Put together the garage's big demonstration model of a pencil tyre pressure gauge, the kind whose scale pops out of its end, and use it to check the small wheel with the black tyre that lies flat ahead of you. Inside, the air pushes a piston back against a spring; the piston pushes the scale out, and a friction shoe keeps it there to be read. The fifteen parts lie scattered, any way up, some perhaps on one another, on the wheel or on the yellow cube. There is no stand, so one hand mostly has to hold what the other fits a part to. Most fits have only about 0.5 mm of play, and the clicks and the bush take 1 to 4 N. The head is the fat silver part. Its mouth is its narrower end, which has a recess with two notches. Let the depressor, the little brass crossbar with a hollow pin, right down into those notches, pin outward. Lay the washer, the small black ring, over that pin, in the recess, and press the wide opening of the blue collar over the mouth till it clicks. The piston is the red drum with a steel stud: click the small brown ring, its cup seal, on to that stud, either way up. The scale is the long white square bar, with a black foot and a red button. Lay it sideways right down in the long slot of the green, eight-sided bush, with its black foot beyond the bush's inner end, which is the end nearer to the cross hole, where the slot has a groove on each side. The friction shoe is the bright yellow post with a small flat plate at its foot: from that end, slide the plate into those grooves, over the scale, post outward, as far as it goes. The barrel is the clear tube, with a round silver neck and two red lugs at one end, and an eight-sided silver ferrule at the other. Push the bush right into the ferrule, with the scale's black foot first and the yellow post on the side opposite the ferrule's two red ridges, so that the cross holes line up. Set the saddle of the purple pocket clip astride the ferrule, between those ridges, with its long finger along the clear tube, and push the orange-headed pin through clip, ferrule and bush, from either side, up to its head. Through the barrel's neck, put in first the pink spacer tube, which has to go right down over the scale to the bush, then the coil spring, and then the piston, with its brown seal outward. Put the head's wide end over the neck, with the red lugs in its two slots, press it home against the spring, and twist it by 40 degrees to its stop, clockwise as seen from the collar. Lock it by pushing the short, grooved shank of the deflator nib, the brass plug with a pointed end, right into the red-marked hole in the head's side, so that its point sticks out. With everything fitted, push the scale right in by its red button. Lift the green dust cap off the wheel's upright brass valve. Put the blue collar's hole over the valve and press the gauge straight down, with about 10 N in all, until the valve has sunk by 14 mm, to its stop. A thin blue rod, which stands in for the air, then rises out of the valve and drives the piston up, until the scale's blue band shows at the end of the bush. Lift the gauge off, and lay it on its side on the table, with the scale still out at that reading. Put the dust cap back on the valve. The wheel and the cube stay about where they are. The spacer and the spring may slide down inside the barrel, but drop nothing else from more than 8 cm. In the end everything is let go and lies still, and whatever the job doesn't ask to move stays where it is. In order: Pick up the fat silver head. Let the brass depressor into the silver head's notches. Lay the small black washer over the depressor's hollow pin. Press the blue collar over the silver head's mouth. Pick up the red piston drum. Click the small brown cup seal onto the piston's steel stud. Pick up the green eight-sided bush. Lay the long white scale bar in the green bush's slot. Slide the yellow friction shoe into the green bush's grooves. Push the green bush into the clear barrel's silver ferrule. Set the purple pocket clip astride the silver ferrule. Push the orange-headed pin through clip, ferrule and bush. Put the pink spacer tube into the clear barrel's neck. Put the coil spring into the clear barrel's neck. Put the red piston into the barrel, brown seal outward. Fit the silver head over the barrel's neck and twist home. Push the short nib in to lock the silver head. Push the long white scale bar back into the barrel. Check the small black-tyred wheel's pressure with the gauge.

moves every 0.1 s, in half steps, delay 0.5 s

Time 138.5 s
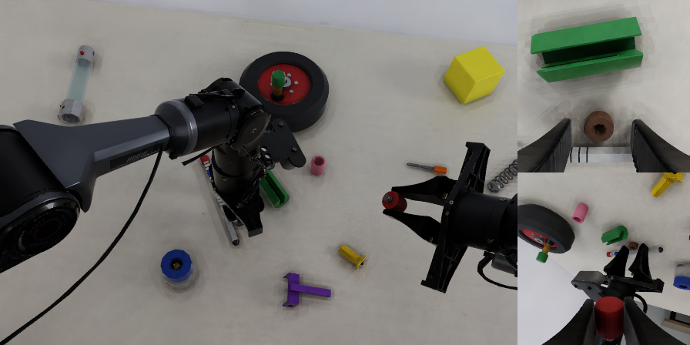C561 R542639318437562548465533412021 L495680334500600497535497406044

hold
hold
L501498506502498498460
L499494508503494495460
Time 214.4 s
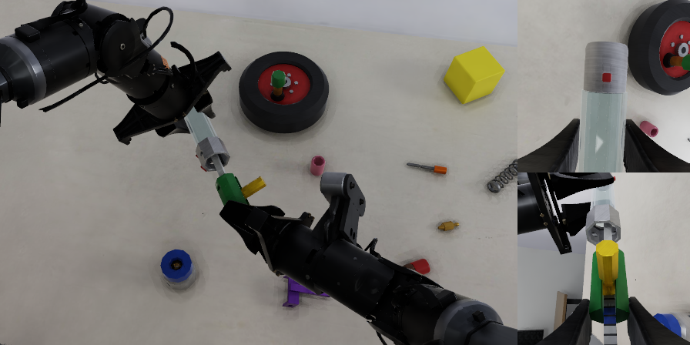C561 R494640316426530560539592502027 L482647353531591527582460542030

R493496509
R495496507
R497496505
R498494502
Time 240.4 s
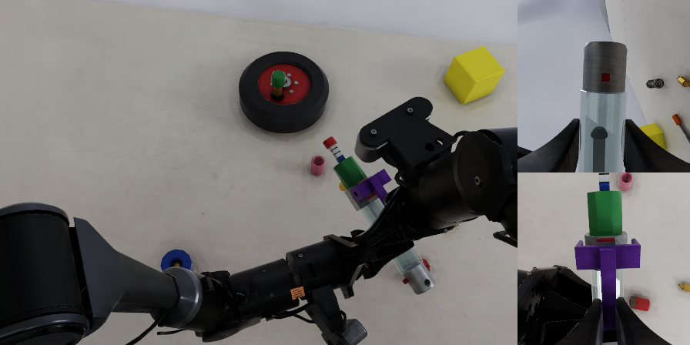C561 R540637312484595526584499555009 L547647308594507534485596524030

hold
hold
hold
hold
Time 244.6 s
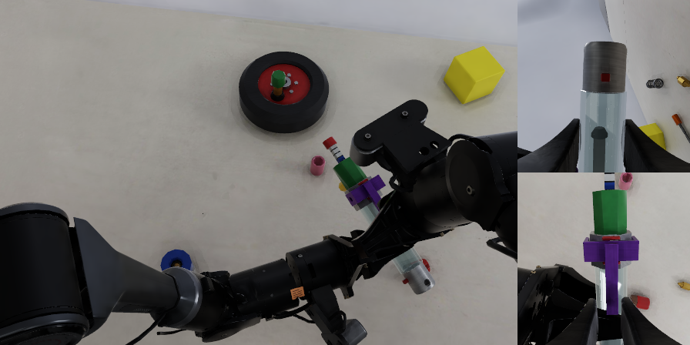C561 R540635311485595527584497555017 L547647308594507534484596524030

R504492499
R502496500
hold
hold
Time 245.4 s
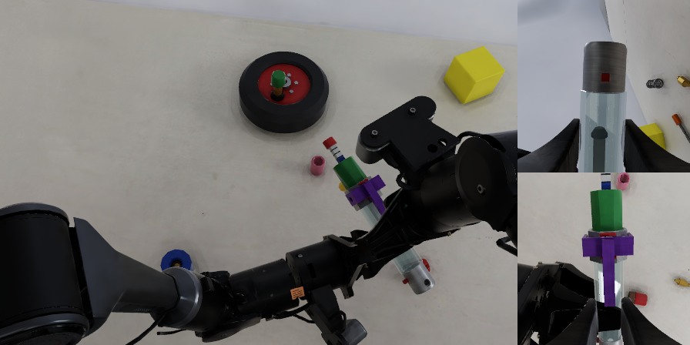C561 R541633311485595528584497554017 L547647308594507534484596524030

R540522538480568515500 L450478463474510504490
R540524540480570515500 L463456467476508504490
R540524540482570513500 L476450473480506503490
R536526541482570513500 L488470486486504504490
R536528541482570513500 L493492493493502505490
R537530543482568513505 L495506497495502507490
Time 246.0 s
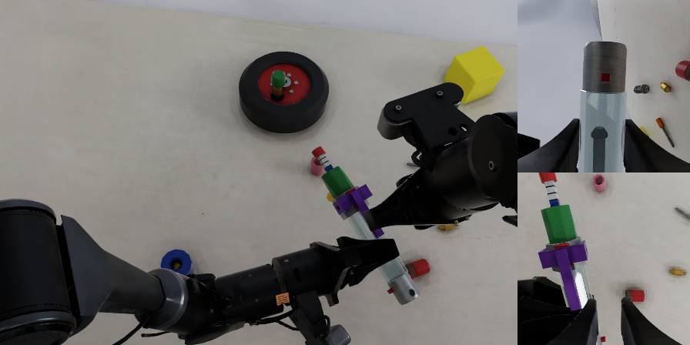C561 R546633316488596527596504529017 L541648304594513530482597515030

R537532543484570513505 L495510497497500507490
R533536544484570513505 L497508496
R531538542484570515500 L498506498
R529542542484570515500 L498504498
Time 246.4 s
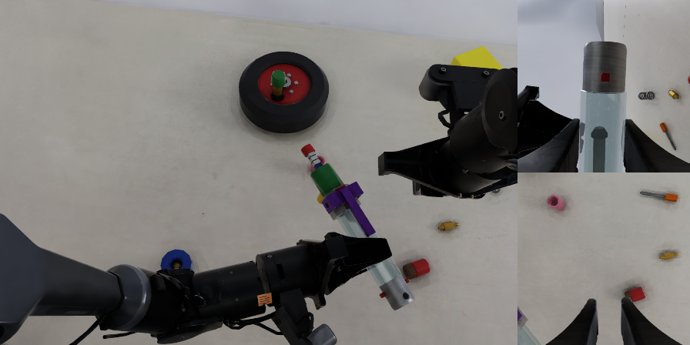C561 R552636322490597523599511494017 L538641302595514528483598508030

R528544540484570515500
R524548541482570515500
R522552539482570517500
R522556537482570517500
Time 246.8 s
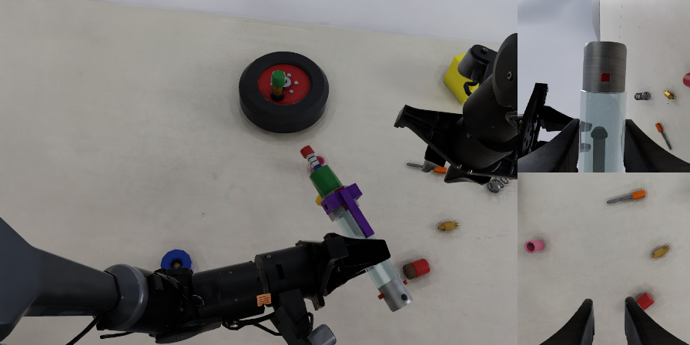C561 R558639330492598520588516456023 L538642302595516528481598507030

R519558536482570517500
R519560536483570519507
R521562533483570519507
R525564531483572519500
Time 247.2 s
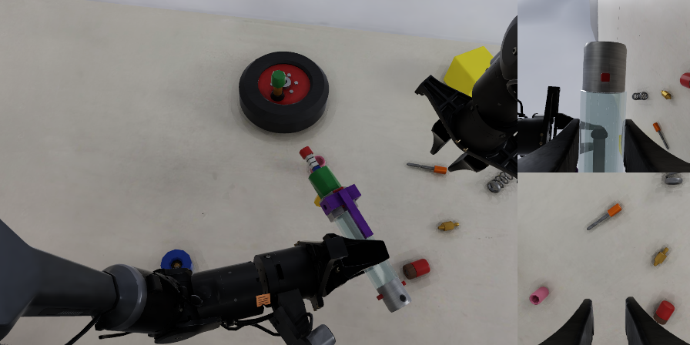C561 R564646339493599515560516422024 L537642302595517528481598506030

R526566528483572519500
R534570525481570519500
R538572525481570519500
R524552513484548515500
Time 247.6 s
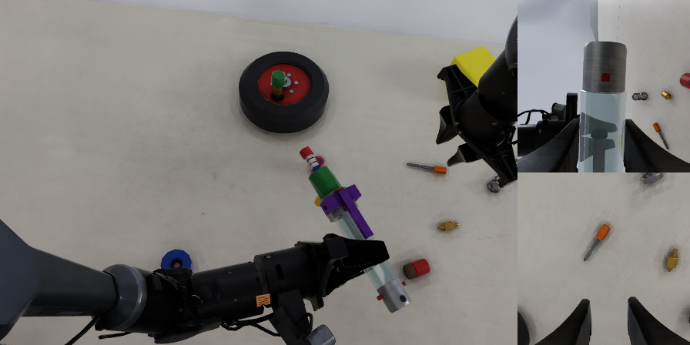C561 R569654345491599511525513404030 L537642302595517528481598506030

R509532503489526510500
R493516497495508505500
R490510498497502505500
R489510496497502505500
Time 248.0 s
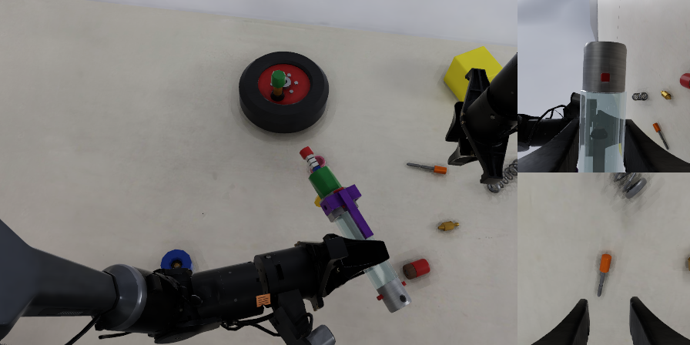C561 R576664350486599507486505401030 L537642302595517528481598506030

R490510498
R491510497
R493508497
R495504497
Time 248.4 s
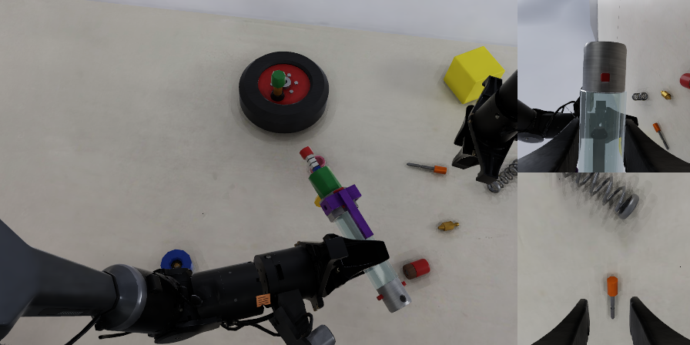C561 R578667351485599506475502403030 L537642302595517528481598506030

R495502497
hold
hold
hold
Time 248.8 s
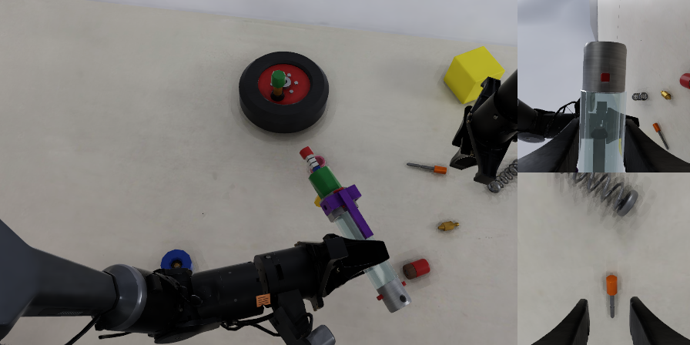C561 R578668351484599505474501403030 L537642302595517528481598506030

R498506498
R496512499
R496516501
R496520503
R495522505
R495522507502498500500
R497520509
R498520510
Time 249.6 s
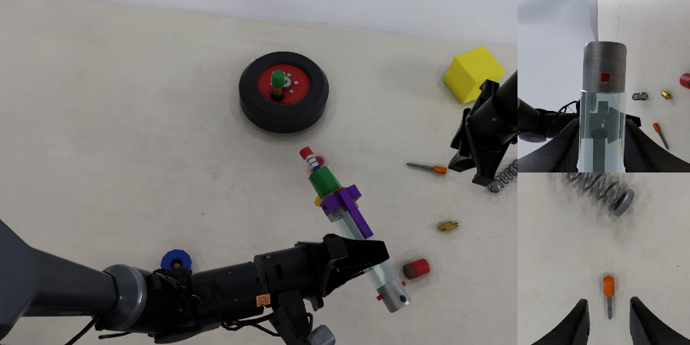C561 R577669350483599504474499403030 L537642302595517528481598506030

R498520510
R498520510
R497522509
R497522509
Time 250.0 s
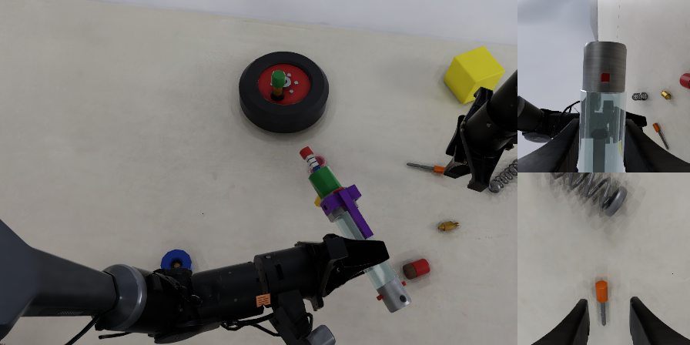C561 R576672349483598502474498403030 L537642302595517528481598506030

R499518508
R500518510
R500518510506498499500
R499520508
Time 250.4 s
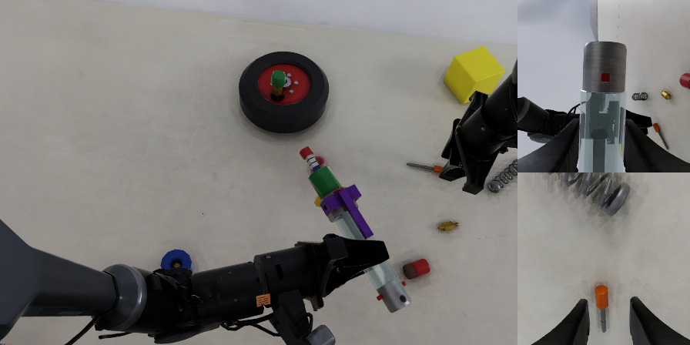C561 R575675349482598502474497403030 L537642302595517528481598506030

R499520508
R501520508
R501518510
R501518510
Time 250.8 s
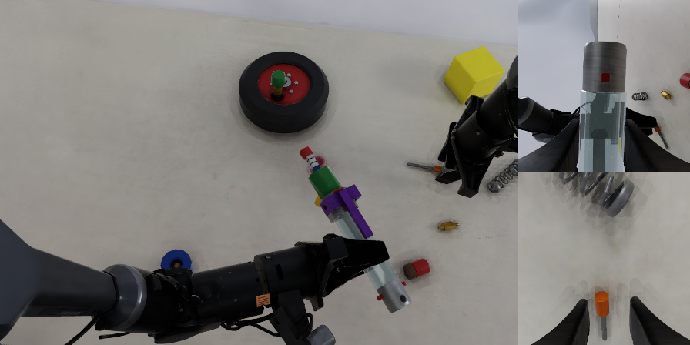C561 R575677350482598502474498404030 L537642302595517528481598506030

R500500500500500500500
hold
hold
hold
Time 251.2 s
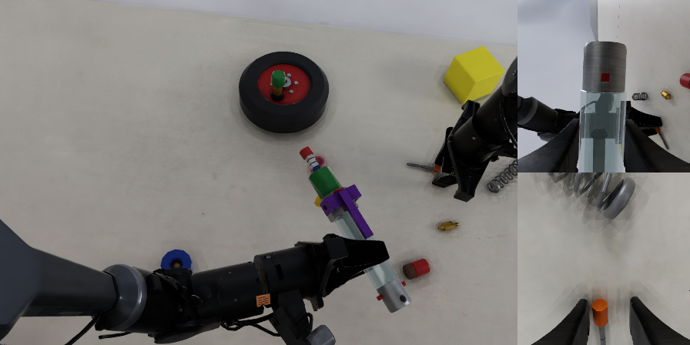C561 R574680350482598502474498404030 L537642302595517528481598506030

R503496510506498497469
R504490516510496497469
R504490516508496497484
R504492514508496497490
R504492514508496497490
R504492516508498497490
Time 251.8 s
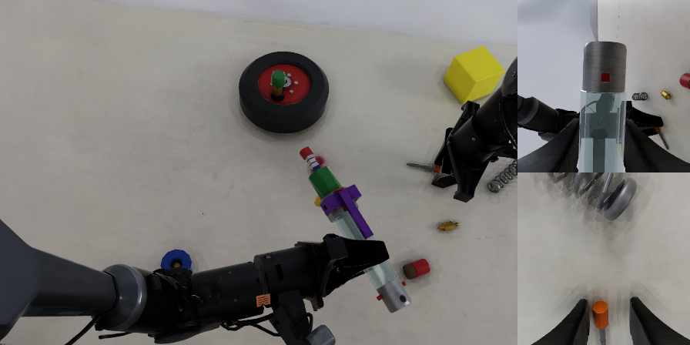C561 R574680350482598502474498403016 L537642302595517528481598506030

R504492514508498497490
R504492514506498497490
R504492512506498497490
R503492510
